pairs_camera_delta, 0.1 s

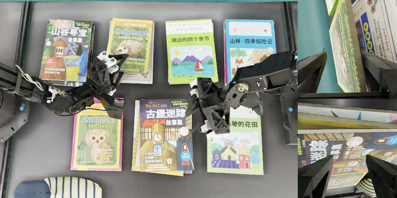R 118 59 726, -38 47 80, 21 88 -42, 40. L -74 -105 799, 64 -56 52, -17 57 81, 40. Camera 809, -2 -25 -97

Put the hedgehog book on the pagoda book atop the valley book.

R: position x=-31 y=+10 z=-2 rotation rx=+1.1 ry=-8.8 rz=+3.8 grip=-1 | L: position x=+7 y=+4 z=+0 rotation rx=+0.0 ry=-3.6 rz=+2.0 grip=+14
